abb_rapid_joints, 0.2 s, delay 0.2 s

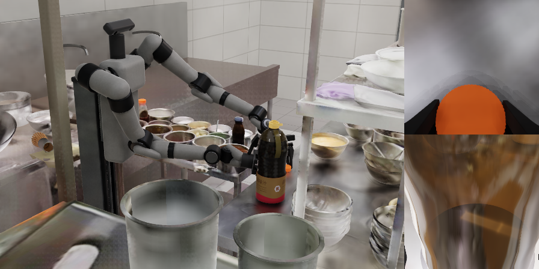R joints 13 -23 -14 -88 -27 6 -5, 617 46 68, 96 26 -13, 27 -96 0, 89. L joints -42 20 -34 -49 18 18 -41, 638 156 17, 46 -53 -71, -75 -67 1, 41. Camera 911 -1595 792, -32 88 -34, 94 34 0
T_ROB_R: MoveAbsJ [13.2,-23.2,-13.8,-88.0,-27.1,5.7,-5.4], vmax, fine, tool0;
T_ROB_R: g_MoveTo 88.7;
T_ROB_L: MoveAbsJ [-41.6,19.7,-33.5,-48.9,17.7,17.6,-40.8], vmax, fine, tool0;
T_ROB_L: g_MoveTo 41.1;

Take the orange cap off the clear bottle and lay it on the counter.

T_ROB_R: MoveAbsJ [13.2,-22.9,-14.0,-88.1,-27.3,6.4,-4.6], vmax, fine, tool0;
T_ROB_R: g_MoveTo 90.0;
T_ROB_L: MoveAbsJ [-41.4,19.5,-33.3,-48.6,17.4,17.4,-41.1], vmax, fine, tool0;
T_ROB_L: g_MoveTo 30.1;
